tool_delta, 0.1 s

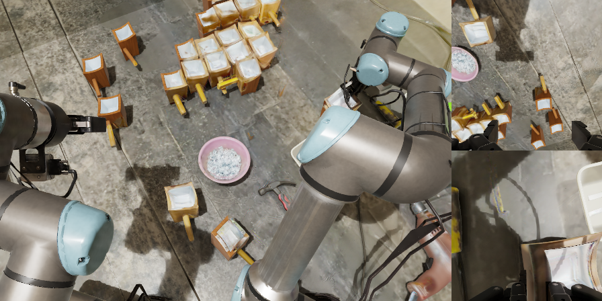R 442 917 672, 0 100 0, -90 0 -43, 21. L -286 581 345, -1 87 50, -100 0 -2, 88. Camera 1024, 2 89 45, 100 -2 0

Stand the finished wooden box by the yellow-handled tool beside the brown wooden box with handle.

R500499443500500500479
